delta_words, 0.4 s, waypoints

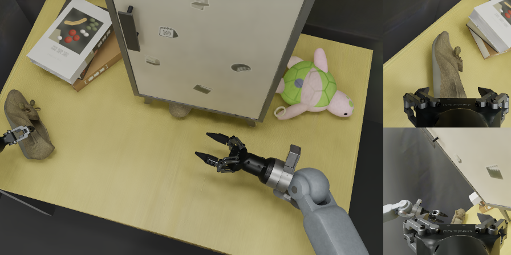R 24 1028 347, -91 -2 40, 30 63 72, 101. L -506 1167 418, 11 84 53, 89 -31 32, 101. Camera 1283, 0 94 35, 100 0 0

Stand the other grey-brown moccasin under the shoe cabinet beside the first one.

R right 0 tipaway 0 open 1 L left 14 away 1 tipnear 3 ccw 3 tipright 1 open 1
